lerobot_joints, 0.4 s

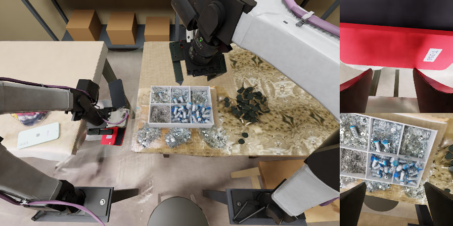R joints 36 110 109 -68 10 23, 347 -71 199, 40 7 -91, 19 -98 1, 86. L joints -2 107 45 -25 10 88, 280 296 -49, 6 -17 -98, -100 0 -6, 60. Camera 50 -3 571, 43 1 -90, 1 -100 -1
{"right_j1.pos": 35.6, "right_j2.pos": 109.8, "right_j3.pos": 109.3, "right_j4.pos": -67.6, "right_j5.pos": 10.1, "right_j6.pos": 22.5, "right_grip.pos": 99, "left_j1.pos": -1.8, "left_j2.pos": 106.5, "left_j3.pos": 45.4, "left_j4.pos": -25.3, "left_j5.pos": 9.8, "left_j6.pos": 87.9, "left_grip.pos": 69}

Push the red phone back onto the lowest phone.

{"right_j1.pos": 35.6, "right_j2.pos": 109.8, "right_j3.pos": 109.3, "right_j4.pos": -67.6, "right_j5.pos": 10.1, "right_j6.pos": 22.5, "right_grip.pos": 100, "left_j1.pos": -4.1, "left_j2.pos": 107.8, "left_j3.pos": 44.7, "left_j4.pos": -23.8, "left_j5.pos": 7.0, "left_j6.pos": 85.0, "left_grip.pos": 69}
